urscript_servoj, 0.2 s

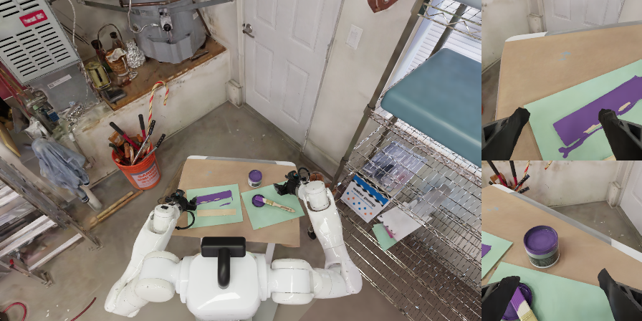R joints -80 -41 87 -108 34 55 30, 504 -223 178, 62 46 -64, 57 -82 -3, 70. L joints 103 -52 -89 -125 -44 53 9, 433 213 110, 74 -23 -64, -28 -96 2, 67. Camera -190 -49 1349, 56 1 -83, 4 -100 1
servoj([-1.3930, -0.7121, 1.5100, -1.8874, 0.6019, 0.9643, 0.5299]) # right
rq_move(45) # right
servoj([1.7987, -0.9138, -1.5516, -2.1816, -0.7614, 0.9213, 0.1591]) # left
rq_move(54) # left

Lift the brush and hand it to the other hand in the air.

servoj([-1.2126, -0.6028, 1.2981, -1.8060, 0.6006, 0.9886, 0.6296]) # right
rq_move(61) # right
servoj([1.7702, -0.8649, -1.4908, -2.2252, -0.8679, 0.9509, 0.2513]) # left
rq_move(72) # left
